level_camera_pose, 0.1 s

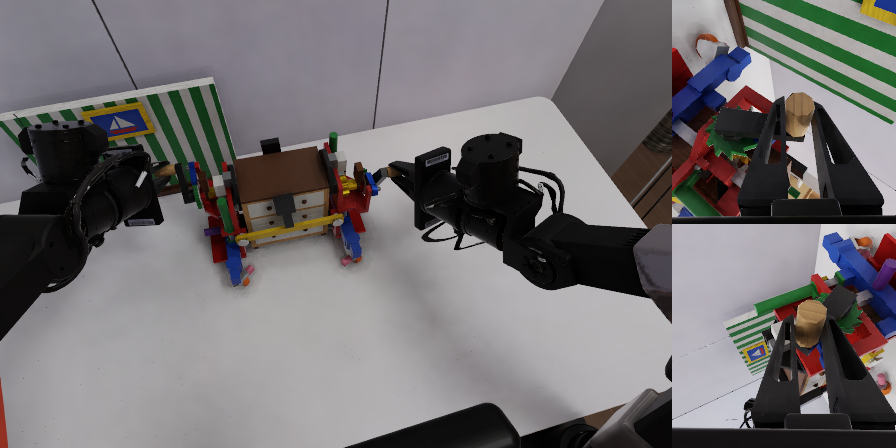R 87 499 396, -55 41 73, 9 90 -43, 15. L -250 497 396, 16 58 80, -12 -79 59, 15. Camera 663, 0 85 52, 100 0 0
R522625349445541573509590457015 L438624349516558580488421559015

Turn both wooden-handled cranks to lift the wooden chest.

R522625349445541573509590457000 L437624349516557580488420559000
